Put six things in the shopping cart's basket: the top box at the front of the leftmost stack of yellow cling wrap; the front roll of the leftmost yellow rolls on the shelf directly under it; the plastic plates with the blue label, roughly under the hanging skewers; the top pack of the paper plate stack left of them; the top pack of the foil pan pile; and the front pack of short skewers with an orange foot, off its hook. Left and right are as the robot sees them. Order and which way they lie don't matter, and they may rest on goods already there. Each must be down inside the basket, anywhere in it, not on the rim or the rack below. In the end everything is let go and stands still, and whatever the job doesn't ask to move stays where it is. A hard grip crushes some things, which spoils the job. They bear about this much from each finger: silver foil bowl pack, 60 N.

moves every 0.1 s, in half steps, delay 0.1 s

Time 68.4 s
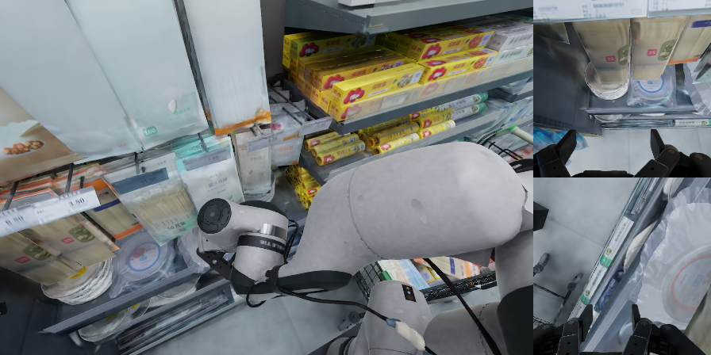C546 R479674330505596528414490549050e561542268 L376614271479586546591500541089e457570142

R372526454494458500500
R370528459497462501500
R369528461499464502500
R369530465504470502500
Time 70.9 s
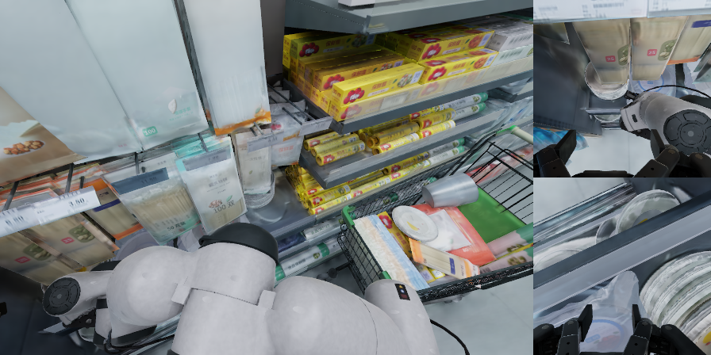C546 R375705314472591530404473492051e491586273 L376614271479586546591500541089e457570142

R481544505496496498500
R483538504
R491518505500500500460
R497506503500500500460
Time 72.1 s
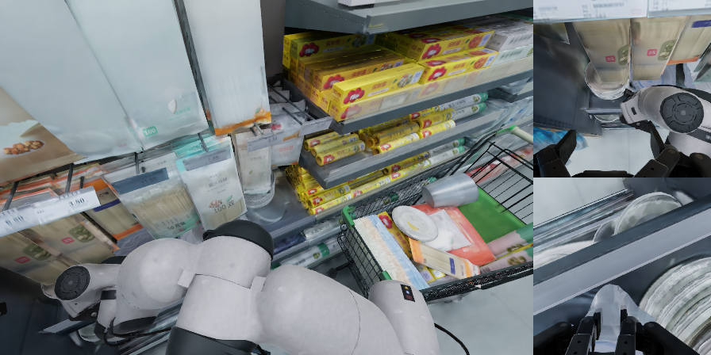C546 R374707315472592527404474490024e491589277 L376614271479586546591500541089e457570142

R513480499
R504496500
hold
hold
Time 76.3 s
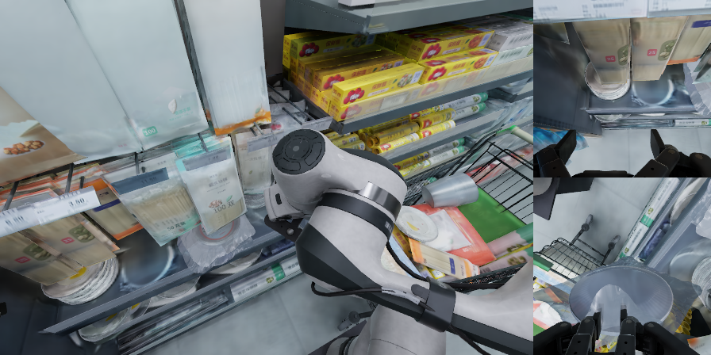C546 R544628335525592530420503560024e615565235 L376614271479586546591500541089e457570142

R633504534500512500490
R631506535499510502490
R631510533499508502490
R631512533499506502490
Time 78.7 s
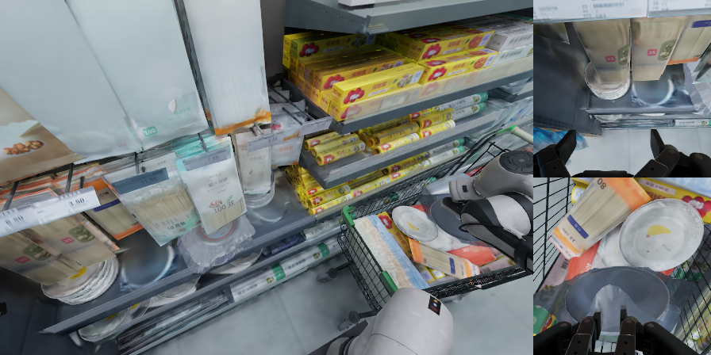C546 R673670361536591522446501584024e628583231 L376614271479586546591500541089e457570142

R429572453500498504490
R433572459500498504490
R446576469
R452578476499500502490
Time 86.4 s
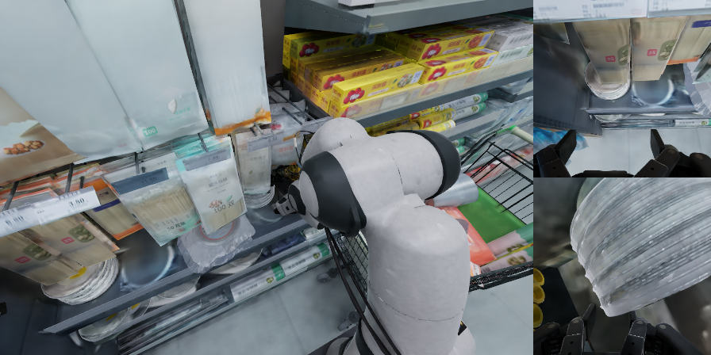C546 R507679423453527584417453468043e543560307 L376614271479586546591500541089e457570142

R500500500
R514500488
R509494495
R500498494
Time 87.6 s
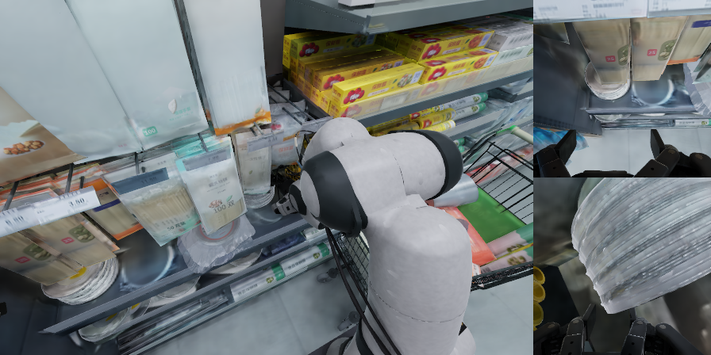C546 R507679422452527584417453468043e544559306 L376614271479586546591500541089e457570142

R517492475497500501479
R521488465497500501504
R520486467498500499511
R512494481498500499516
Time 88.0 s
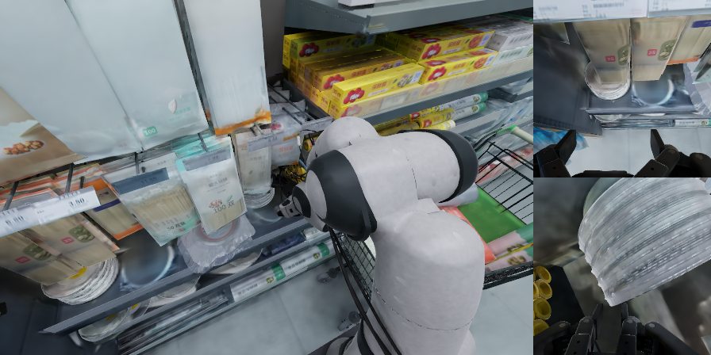C546 R511677417452528583418453469034e545557304 L376614271479586546591500541089e457570142

R505498493500500500507
hold
hold
hold
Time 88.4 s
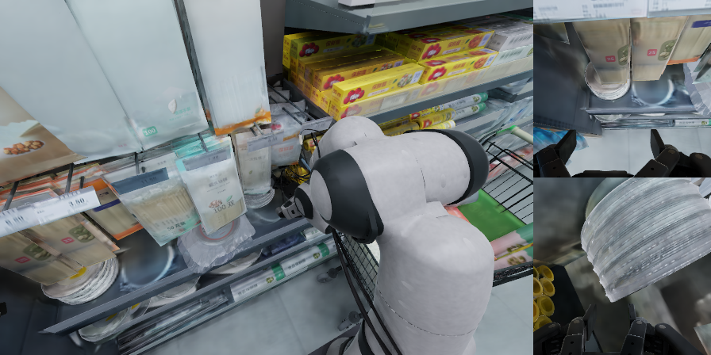C546 R511677416452529583418453469042e548556304 L376614271479586546591500541089e457570142

Re530498506
Re559498514
R506498500e579498518
R503496499e578502515
R490498498e576506514
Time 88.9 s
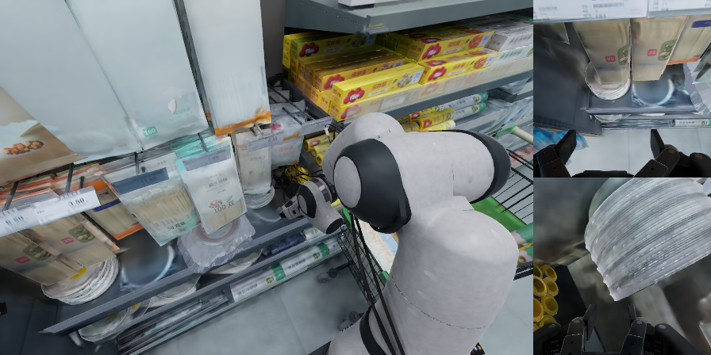C546 R513677416453529583418452470042e558556306 L376614271479586546591500541089e457570142

R491496501e582512517
R494492504e589514515
R491486501e585514509
R492482503
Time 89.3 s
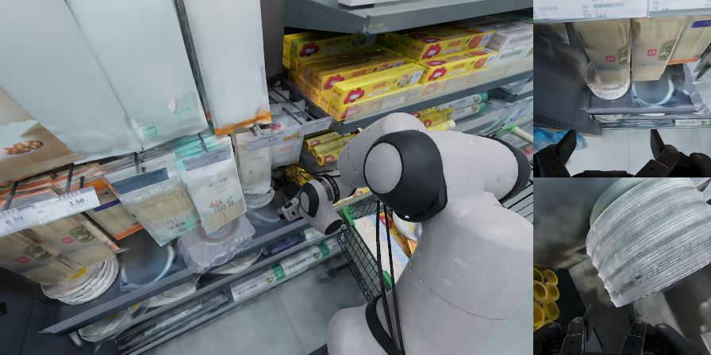C546 R512679415453530583417452470042e568558309 L376614271479586546591500541089e457570142

R496482505
R497484503
R500490500
R506492502
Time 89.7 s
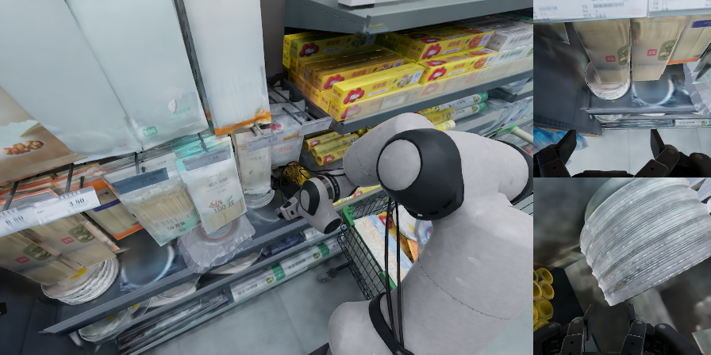C546 R511677416452529583418453469042e572558309 L376614271479586546591500541089e457570142

R505494504
R503496503
R501496503
hold
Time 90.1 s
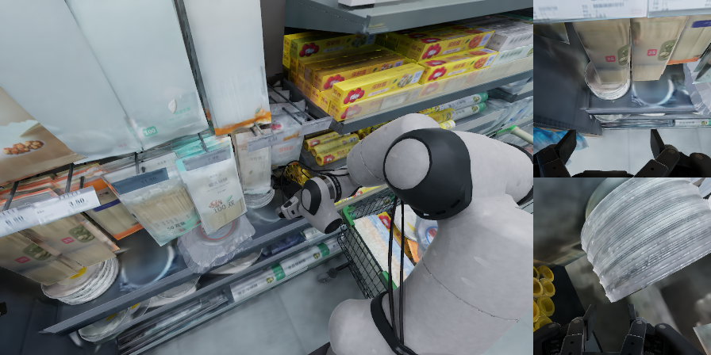C546 R511677416452528583418453469042e574559309 L376614271479586546591500541089e457570142

hold
hold
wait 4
R508496486
R519490471
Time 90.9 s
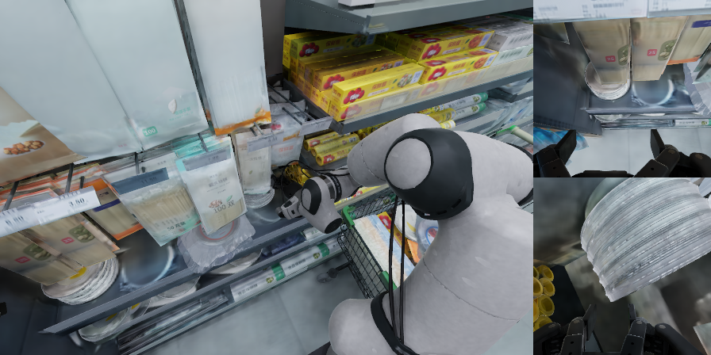C546 R512677416452529583418453469042e574557307 L376614271479586546591500541089e457570142

R531470452500502500500
R532450444
R527436446
R524430452
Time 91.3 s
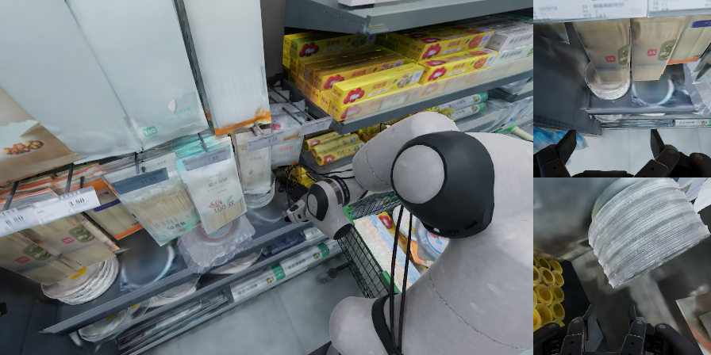C546 R518669406453529584417453470042e569550296 L376614271479586546591500541089e457570142

R519446465
R514462471
R505484487
R504494495
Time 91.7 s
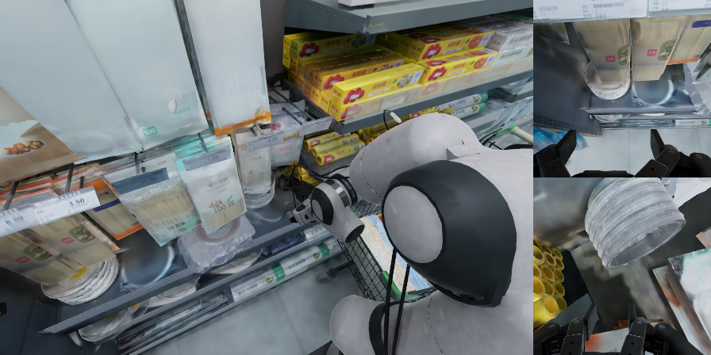C546 R521660401453529584417453470042e561544282 L376614271479586546591500541089e457570142

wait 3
Re499500497
Re498500499
R500500500e498500499
R498502499e497500501
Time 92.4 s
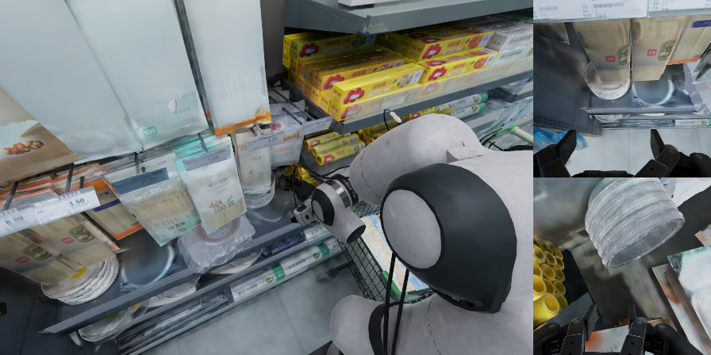C546 R521660401453529584417453470042e560544282 L376614271479586546591500541089e457570142

Re497500501
R497504501e497500503
R499504502497500501500e497502503
R497506501e496502505
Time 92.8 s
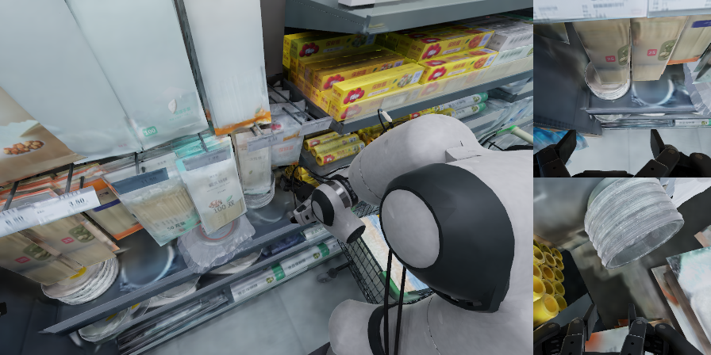C546 R520661400453529583418452470042e560544282 L376614271479586546591500541089e457570142

R499504502e494502504
R499506502e494502504
R498506504e491502505
R498504504e491502505
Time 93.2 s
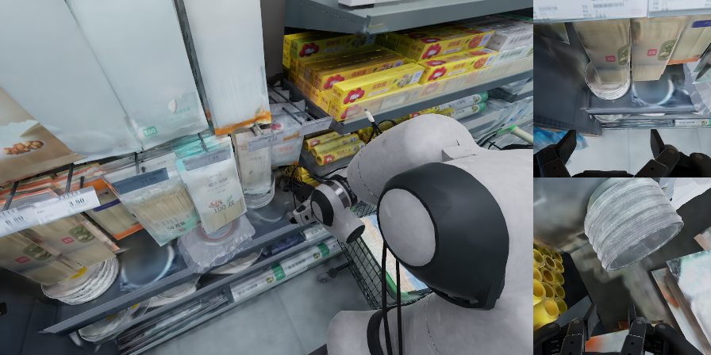C546 R520662400452529583418452470042e559544282 L376614271479586546591500541089e457570142

R500504504e490502502
R500502504e488502502
R500502504e488502502
R500500504e487500501
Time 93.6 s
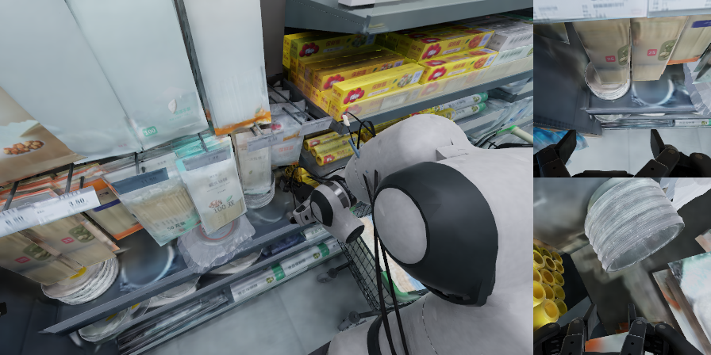C546 R520662401452529583418452470042e558545283 L376614271479586546591500541089e457570142

R502500505e487500499
R502500505e487500499
R500498504e487500499
R500496504501500498500e488500497
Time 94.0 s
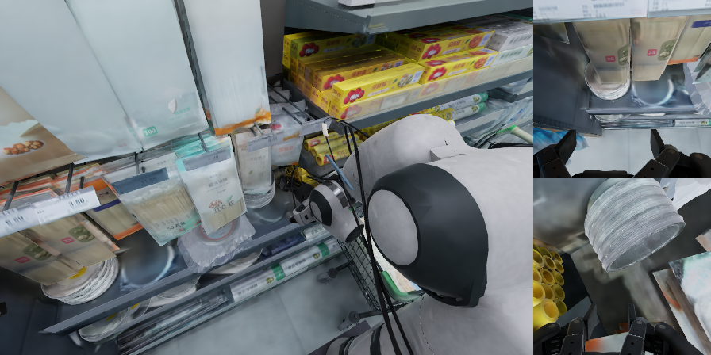C546 R520662401453529583418452470042e557545283 L376614271479586546591500541089e457570142

R498496504e491500496
R501498503e492500499
R503498503e494500500
Re496500500
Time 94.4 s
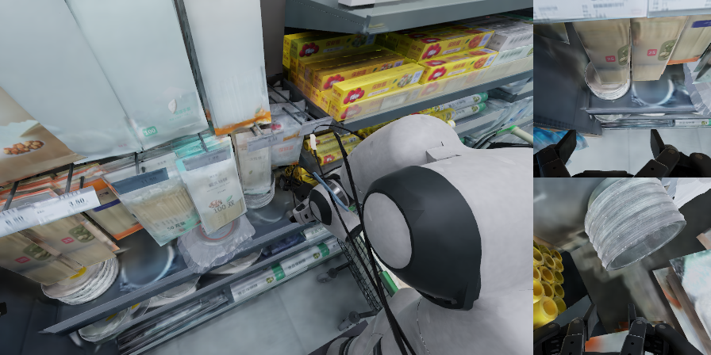C546 R520661402453529583417453470042e556545282 L376614271479586546591500541089e457570142

Re496500500
hold
hold
hold
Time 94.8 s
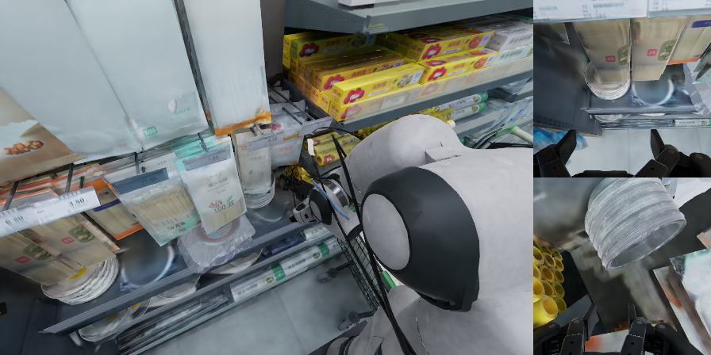C546 R520661402453529583417453470042e555545282 L376614271479586546591500541089e457570142

hold
hold
hold
R492514514
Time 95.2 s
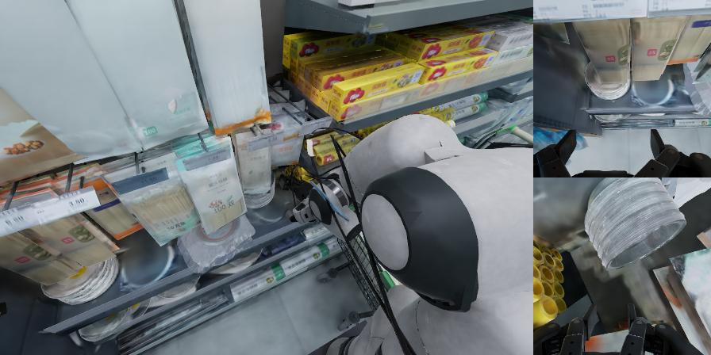C546 R520661402453530583417453470042e553546284 L376614271479586546591500541089e457570142

R484530528
R471554549
R463566558
R465560563
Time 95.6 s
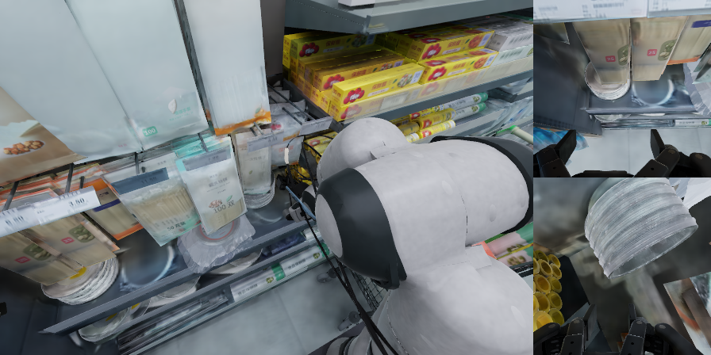C546 R515671410452530583417453469042e541551291 L376614271479586546591500541089e457570142

R468550562
R474530557
R474522552
R481514540
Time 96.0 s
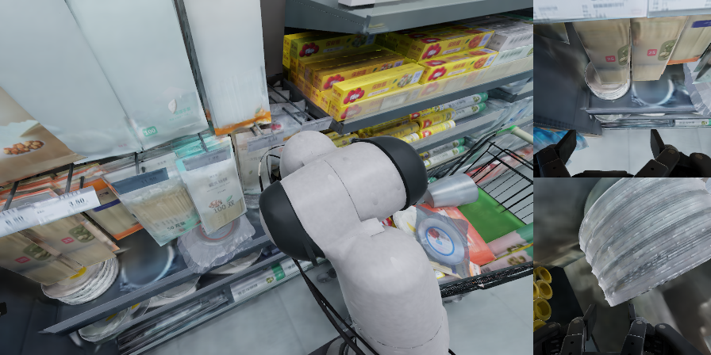C546 R509679421452530583417453469042e527561300 L376614271479586546591500541089e457570142

R487510531
R490506524e505510519
R490506524e509510521
R495504517503502499460
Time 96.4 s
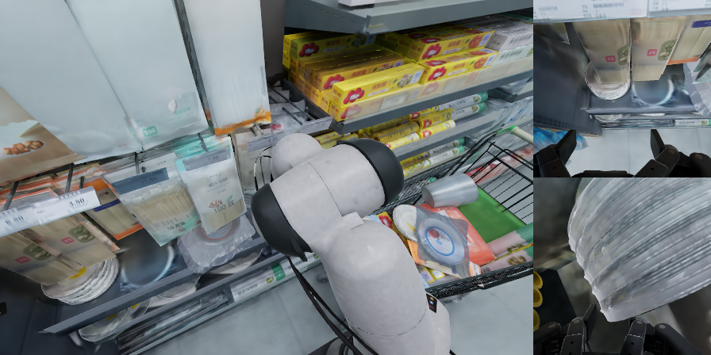C546 R505680427452530583417453469042e525565303 L376614271479586546591500541089e457570142

R500502506503502499460
R499502497502502501461
R501498498502500501471
R503500499500500500480
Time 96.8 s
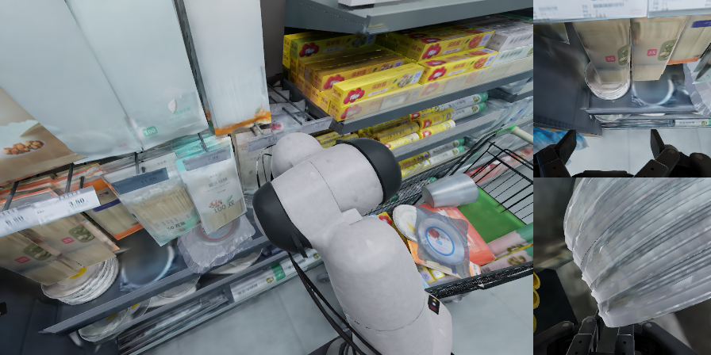C546 R505681428453529583417453470018e525566305 L376614271479586546591500541089e457570142

R503500499500500500482
R508486497500500500482
R514472493500500500482
R519456491
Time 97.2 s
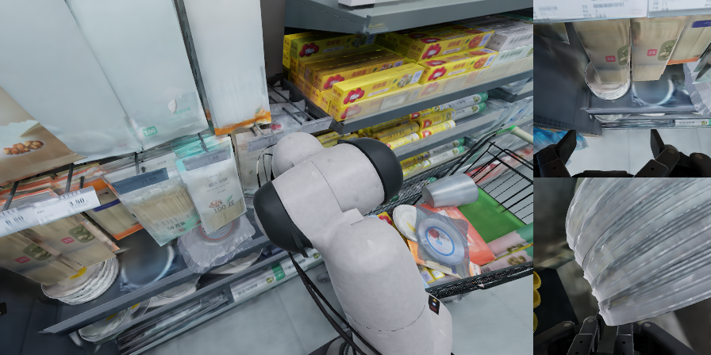C546 R507679427453529583417453469018e528564303 L376614271479586546591500541089e457570142

R520452489e544460477
R521462481e543464479
R524470478
R527482472
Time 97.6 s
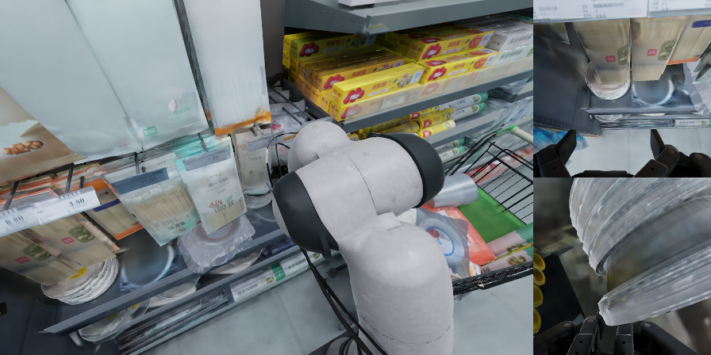C546 R511671424453529583417453470018e534558300 L376614271479586546591500541089e457570142

R526490469
R517494481
R505494493
R496496505
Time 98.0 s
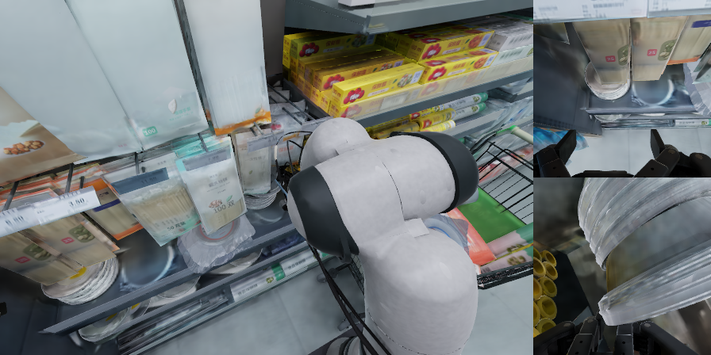C546 R515670420453529583417453470018e538555297 L376614271479586546591500541089e457570142

R497498503
hold
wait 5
R509498482
R521498465
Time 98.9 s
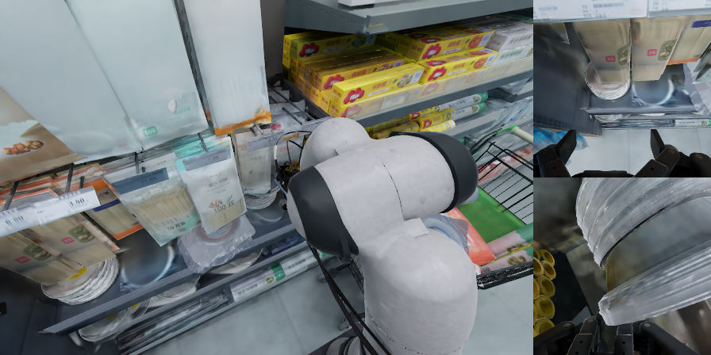C546 R515670419453529583417453470018e539554296 L376614271479586546591500541089e457570142

R532494444
R537492437
R537494431
R537496427
